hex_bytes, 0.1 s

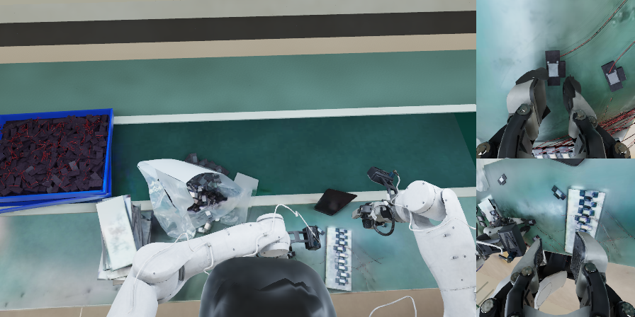R 365 1044 376, -40 90 18, 90 43 -12, 34. L 159 1204 305, 25 97 3, 12 0 -99, 16. Camera 1224, 1 88 48, 100 -1 0

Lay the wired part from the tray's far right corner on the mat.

800800800800800800B917F57FE818800800800FF7
